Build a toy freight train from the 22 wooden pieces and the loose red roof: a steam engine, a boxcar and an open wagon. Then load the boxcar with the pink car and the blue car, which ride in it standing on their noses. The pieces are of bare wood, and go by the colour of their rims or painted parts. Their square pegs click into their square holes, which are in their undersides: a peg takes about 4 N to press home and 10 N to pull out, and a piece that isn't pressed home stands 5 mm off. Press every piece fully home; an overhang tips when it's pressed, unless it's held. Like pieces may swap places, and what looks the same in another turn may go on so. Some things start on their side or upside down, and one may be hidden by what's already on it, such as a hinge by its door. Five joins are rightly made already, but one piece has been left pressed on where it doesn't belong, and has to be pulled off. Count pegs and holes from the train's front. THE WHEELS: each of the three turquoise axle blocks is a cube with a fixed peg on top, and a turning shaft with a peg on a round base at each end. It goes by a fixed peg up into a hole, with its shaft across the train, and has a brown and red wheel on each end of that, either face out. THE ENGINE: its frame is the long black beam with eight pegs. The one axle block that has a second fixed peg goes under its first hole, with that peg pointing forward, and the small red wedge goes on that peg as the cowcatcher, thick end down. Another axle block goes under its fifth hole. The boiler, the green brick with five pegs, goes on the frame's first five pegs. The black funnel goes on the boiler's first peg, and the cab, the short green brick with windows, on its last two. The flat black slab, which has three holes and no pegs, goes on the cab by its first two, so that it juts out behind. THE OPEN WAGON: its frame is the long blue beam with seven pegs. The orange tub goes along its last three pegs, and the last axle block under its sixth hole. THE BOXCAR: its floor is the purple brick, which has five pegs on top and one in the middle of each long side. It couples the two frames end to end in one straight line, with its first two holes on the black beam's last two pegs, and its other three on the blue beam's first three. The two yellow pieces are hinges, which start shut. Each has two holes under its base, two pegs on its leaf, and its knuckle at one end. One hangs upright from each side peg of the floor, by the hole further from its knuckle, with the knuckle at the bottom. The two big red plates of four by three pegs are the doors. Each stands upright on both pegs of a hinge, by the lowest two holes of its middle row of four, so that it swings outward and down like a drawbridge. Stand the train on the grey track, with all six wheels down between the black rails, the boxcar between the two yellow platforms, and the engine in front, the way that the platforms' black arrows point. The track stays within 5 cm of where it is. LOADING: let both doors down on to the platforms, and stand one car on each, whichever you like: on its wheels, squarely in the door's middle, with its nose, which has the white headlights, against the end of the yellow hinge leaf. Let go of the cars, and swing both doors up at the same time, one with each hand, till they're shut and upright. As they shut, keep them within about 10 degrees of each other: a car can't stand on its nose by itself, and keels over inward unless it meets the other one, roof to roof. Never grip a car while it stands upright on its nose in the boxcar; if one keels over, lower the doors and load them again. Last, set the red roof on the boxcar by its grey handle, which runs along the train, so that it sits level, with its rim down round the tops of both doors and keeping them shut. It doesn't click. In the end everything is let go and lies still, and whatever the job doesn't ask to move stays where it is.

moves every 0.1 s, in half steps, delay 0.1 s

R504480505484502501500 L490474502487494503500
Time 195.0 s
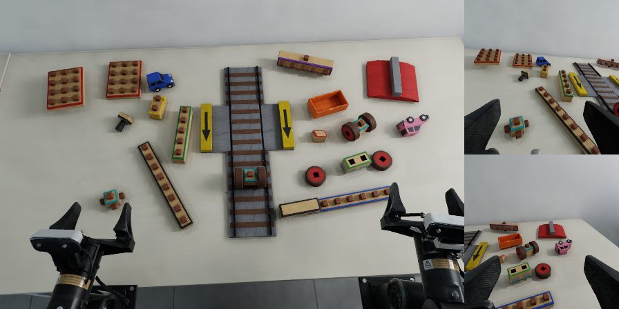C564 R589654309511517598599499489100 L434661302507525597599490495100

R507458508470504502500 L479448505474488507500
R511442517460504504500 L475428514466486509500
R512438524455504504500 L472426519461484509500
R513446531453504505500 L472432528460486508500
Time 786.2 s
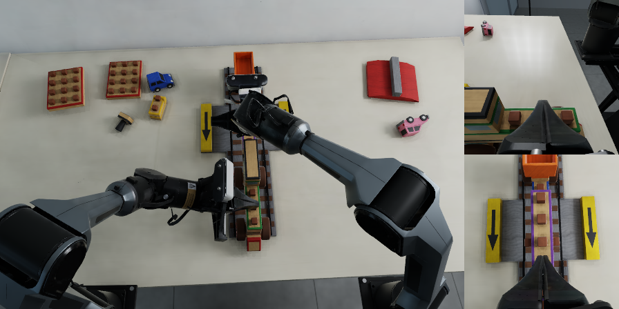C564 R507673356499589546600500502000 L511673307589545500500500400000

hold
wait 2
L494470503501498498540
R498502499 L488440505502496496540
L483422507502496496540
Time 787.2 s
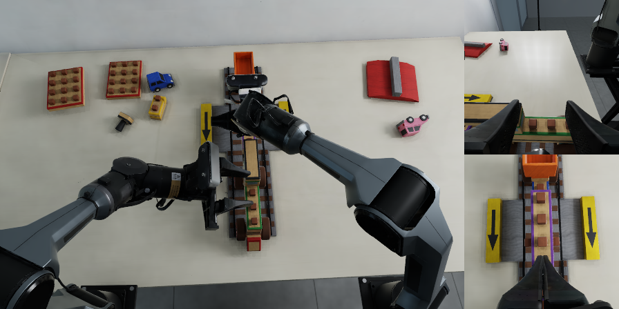C564 R507673356499589546600500502000 L504655313592537511509508401056

R502466505505496503500 L459462535514482491500
R504430509507494504500 L447450556521474490500
R503432515515486506500 L441444566523470490500
R504450518519480507500 L445448566522470491500
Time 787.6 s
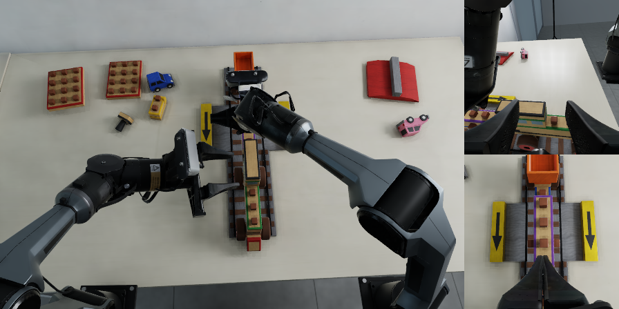C564 R507665357495587550600502507000 L496647321591531527522517404056

R504476522521480507500 L452452563520472492500
R504490522524478506500 L452452563521472495500
R503490520524476506500 L448452566521470495500
R502488517523476507500 L445456566520468497500
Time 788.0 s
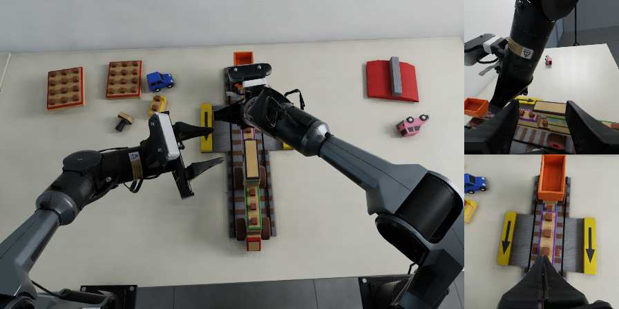C564 R507663359486581557598504518000 L489640328588525540534524409056

R501484512523476507500 L443456567519468498500
R501484507523476507500 L439456565519468498500
R500486504523474507500 L437456565519468498500
R498486499523474507500 L435454561519468498500
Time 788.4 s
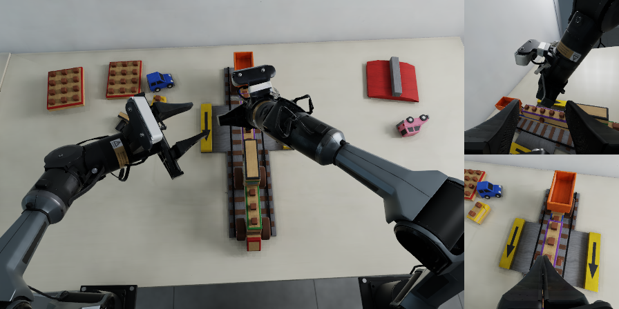C564 R506661359475574563595506531000 L480633338581519555548533418056

R498486495523474507500 L433454560518466500500
R497484492522474509500 L431454559518466500500
R497484487520474508500 L428454557516466499500
R498484483520474508500 L425454554516466499500
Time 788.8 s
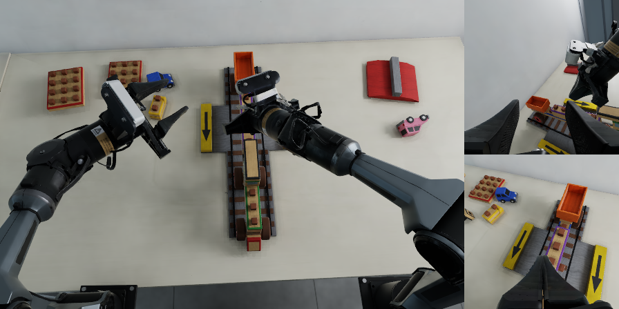C564 R506659357461565566589506546000 L469625347570512570561541432056

R497486480520474508500 L423454553515466501500
R497490487515482506500 L447470538511476501500
R498490483515482506500 L443470536511476501500
R499488475517480506500 L436468537511472501500
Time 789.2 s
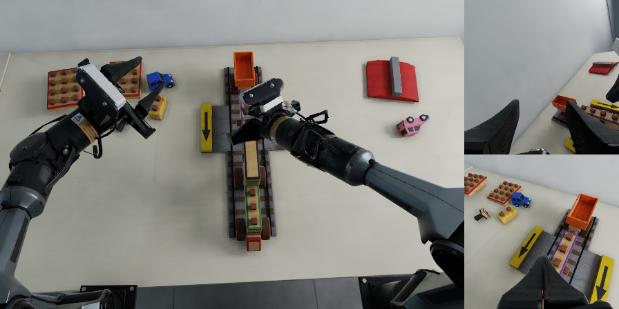C564 R505658354453559566584505555000 L461620352562507578568545442056

R499488468518476509500 L423462544512468499500
R499490477513482509500 L440474534507474499500
R499490472513482509500 L439472531507474499500
R500490466515480510500 L431472534507472499500
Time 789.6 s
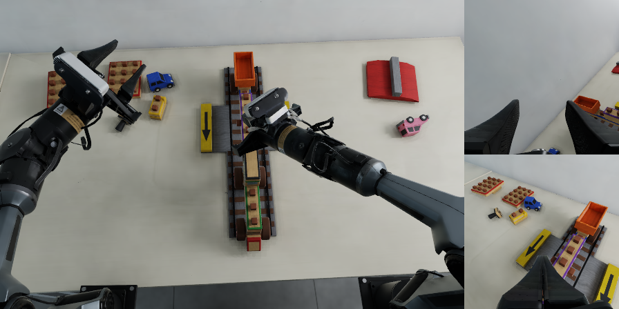C564 R504657349444552564577503564000 L452614357551502586574548454056

R500488457517476511500 L417466538509468500500
R500490469512484511500 L435476530504474500500
R500488464512484511500 L433480529504474500500
R501488458513480509500 L426480529505470498500
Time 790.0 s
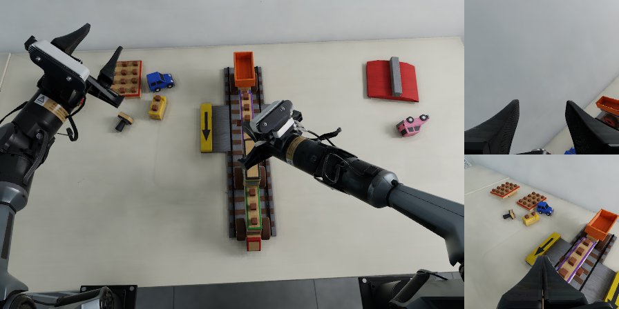C564 R504656343435545561569502572000 L442608361540498592579551467057

R502488447514476512500 L413474534505466498500
R502490461511482510500 L432482528503474499500
R501492458510482512500 L429484524501474498500
R504490453511482513500 L423482523502472496500
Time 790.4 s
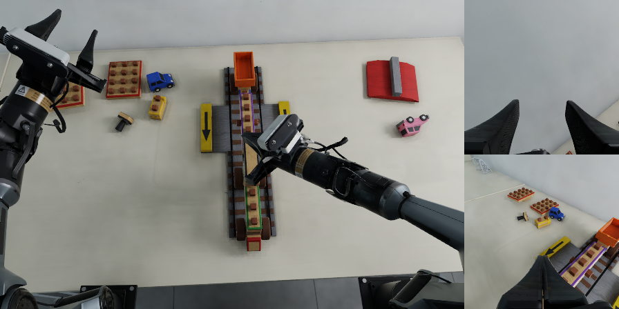C564 R504654335426537555560501580000 L430602365526493596583552481057

R504490444513478514500 L410476526504468497500
R504490457511484510500 L429486520502474496500
R504490466509486509500 L427488519502474496500
R505492469507488508500 L421486518500472496500
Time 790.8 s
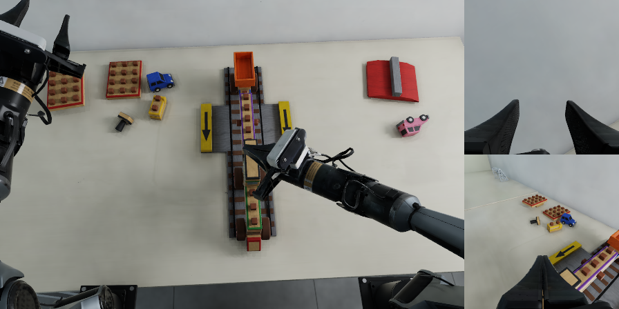C564 R505653328420531551553500585000 L421598367515490598585552493057

R507492465507488508500 L407482519500466496500
R505494473505490507500 L427490514499474497500
R504496484504494505500 L427494512497474496500
R504498493 L419492512498472495500
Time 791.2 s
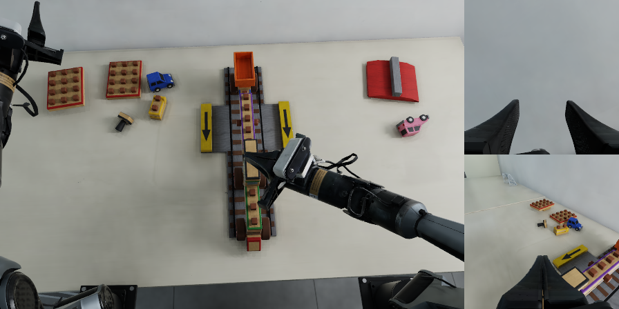C564 R505653324416528547549499587000 L408594368499488599586551507057

R505498496 L406488512499468493500
R504498497 L425496511498474495500
R504498497 L424500508497474494500
R504498497 L417500509496472491500
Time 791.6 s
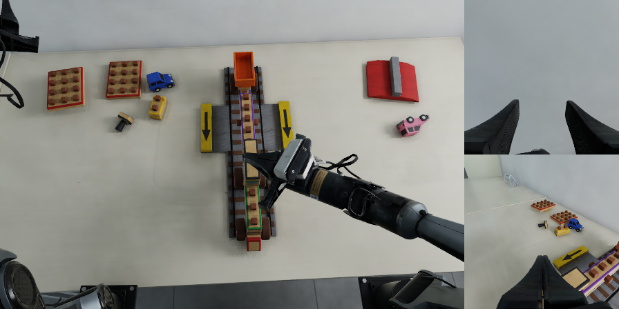C564 R505653324416528547549499587000 L397590369485487598585549519057

R504498497 L404498507494468490500
R504500497 L427504505496474491500
R504500497 L427510505494474490500
L419512505492472489500
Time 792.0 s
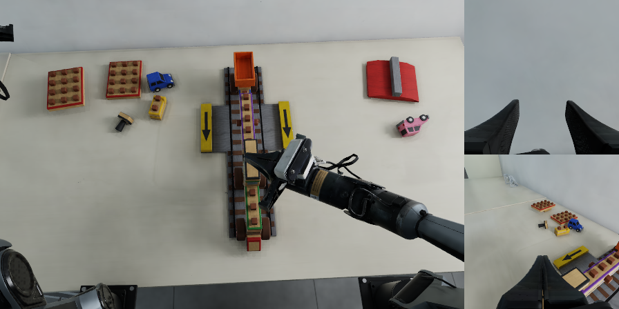C564 R505653324416527547548499588000 L385589370471488595583546531057

L410512505491470486500
L403522504489468483500
L402530506485468481500
L411534506485472481500
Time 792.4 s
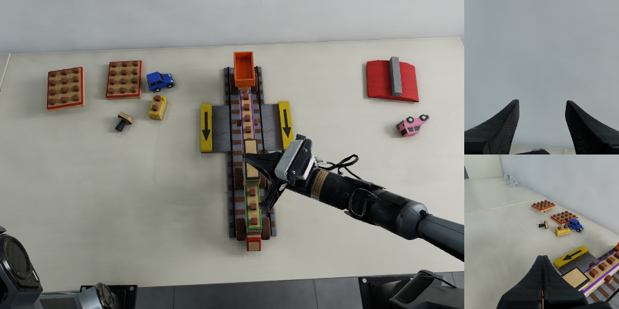C564 R505653324416527547548499588000 L370589370455495589581541543057

L415546508482472477500
L418552511482472475500
L434548511485478477500
L441560514482480475500
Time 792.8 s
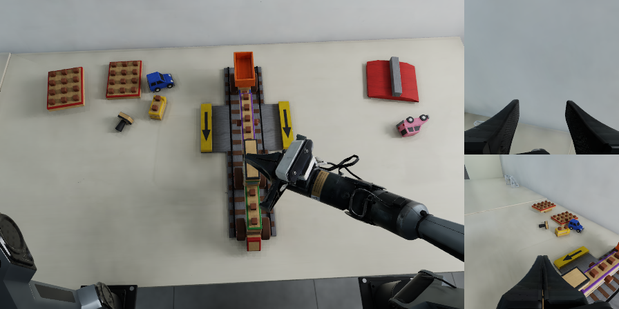C564 R505653324416527547548499588000 L358595372444507583579535550057

L443570518479482471500
L456564516480486474500
L469576520478490473500
L479586527474494471500
